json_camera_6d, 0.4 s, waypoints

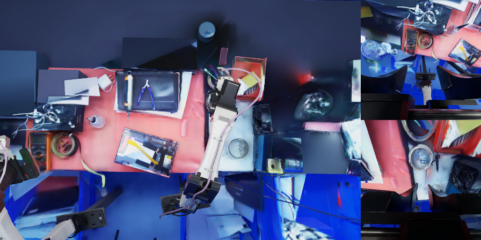R 159 -37 1144, 9 -20 97, 99 5 -9, 32. L -525 153 958, -9 -40 91, 98 -20 1, 87. Camera 1273, 0 -7 -100
{"right": {"position": [0.159, -0.037, 1.144], "rotation": [0.035, -0.978, -0.207, 0.995, 0.054, -0.085], "gripper": 0.032}, "left": {"position": [-0.525, 0.153, 0.958], "rotation": [-0.174, -0.896, -0.410, 0.980, -0.196, 0.013], "gripper": 0.087}}

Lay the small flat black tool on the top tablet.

{"right": {"position": [0.240, -0.038, 1.190], "rotation": [-0.187, -0.970, -0.158, 0.982, -0.183, -0.038], "gripper": 0.032}, "left": {"position": [-0.524, 0.153, 0.958], "rotation": [-0.174, -0.895, -0.410, 0.980, -0.196, 0.013], "gripper": 0.087}}
